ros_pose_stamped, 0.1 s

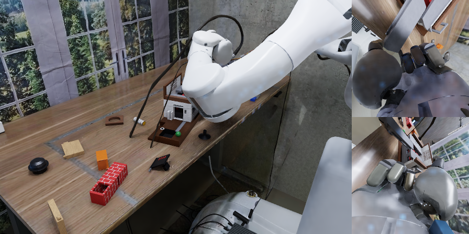R 444 -144 150, 17 98 8, -16 -6 99, 66, tips -78 -122 231, -77 -202 231, -38 -144 129, -10 -143 128, 2 -156 117. L 333 -29 106, 25 10 -96, 22 -97 -4, 48, tips -69 135 224, -69 196 225, -30 148 125, -9 148 127, 6 160 114. Camera -58 863 550, 51 -71 -48, -81 -58 0
right_pose: {position: {x: 0.4443, y: -0.1438, z: 0.1503}, orientation: {x: 0.009, y: 0.676, z: 0.727, w: 0.118}}
right_gripper: {position: 0.0665}
right_thumb: {thumb_x: -0.0782, thumb_y: -0.1219, thumb_z: 0.2308}
right_index: {index_x: -0.0773, index_y: -0.2021, index_z: 0.2311}
right_middle: {middle_x: -0.0383, middle_y: -0.1437, middle_z: 0.1287}
right_ring: {ring_x: -0.0105, ring_y: -0.1432, ring_z: 0.1284}
right_little: {little_x: 0.0017, little_y: -0.1560, little_z: 0.1170}
left_pose: {position: {x: 0.3325, y: -0.0285, z: 0.1060}, orientation: {x: -0.985, y: -0.110, z: -0.132, w: 0.034}}
left_gripper: {position: 0.0480}
left_thumb: {thumb_x: -0.0689, thumb_y: 0.1352, thumb_z: 0.2241}
left_index: {index_x: -0.0688, index_y: 0.1960, index_z: 0.2246}
left_middle: {middle_x: -0.0303, middle_y: 0.1484, middle_z: 0.1245}
left_ring: {ring_x: -0.0090, ring_y: 0.1482, ring_z: 0.1270}
left_little: {little_x: 0.0064, little_y: 0.1599, little_z: 0.1137}

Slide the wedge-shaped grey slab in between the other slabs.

right_pose: {position: {x: 0.4441, y: -0.1438, z: 0.1503}, orientation: {x: 0.009, y: 0.677, z: 0.727, w: 0.119}}
right_gripper: {position: 0.0682}
right_thumb: {thumb_x: -0.0782, thumb_y: -0.1220, thumb_z: 0.2308}
right_index: {index_x: -0.0772, index_y: -0.2018, index_z: 0.2311}
right_middle: {middle_x: -0.0383, middle_y: -0.1437, middle_z: 0.1286}
left_pose: {position: {x: 0.3342, y: -0.0293, z: 0.1051}, orientation: {x: -0.984, y: -0.110, z: -0.133, w: 0.033}}
left_gripper: {position: 0.0342}
left_thumb: {thumb_x: -0.0690, thumb_y: 0.1349, thumb_z: 0.2241}
left_index: {index_x: -0.0688, index_y: 0.1961, index_z: 0.2246}
